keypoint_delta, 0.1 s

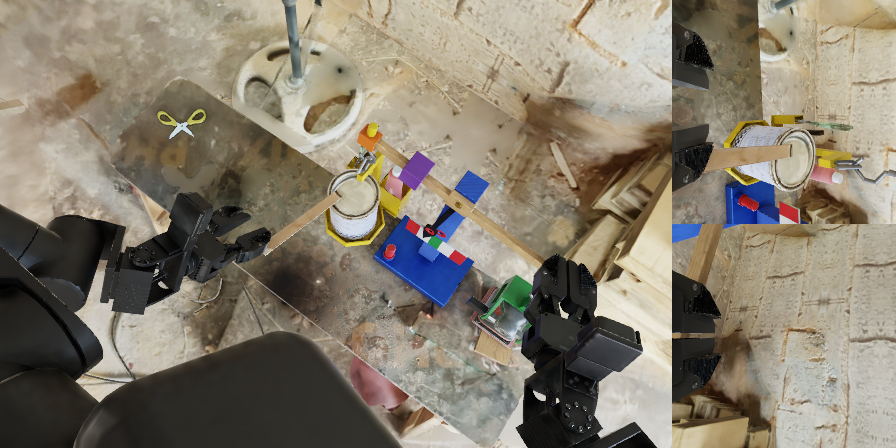R 345 642 177, 37 32 87, 92 0 -39, 4. L -151 749 286, 50 64 58, 76 0 -65, 32. Camera 995, 0 93 36, 100 0 0

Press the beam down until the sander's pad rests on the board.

R499502499503503498495503501 L500500500
